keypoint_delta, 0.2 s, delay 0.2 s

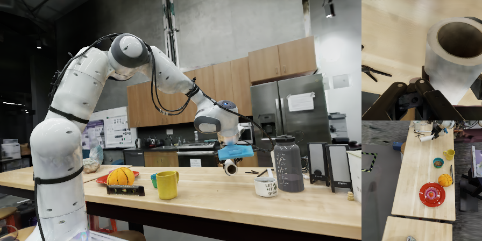R 214 211 899, 8 83 55, -99 4 10, 50. Camera 291, 0 -4 100, 99 11 0

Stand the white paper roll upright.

R488490493453504503531499495
